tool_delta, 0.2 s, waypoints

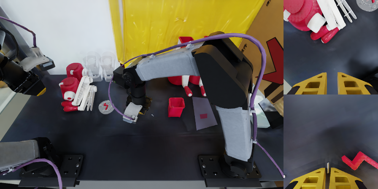R -4 514 311, 4 100 -3, -93 5 38, 2. L -344 338 289, 15 97 20, 81 -1 -58, 8. Camera 526, 1 78 63, 100 -1 0

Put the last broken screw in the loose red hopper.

R499506475497499501498 L500501501500500500499
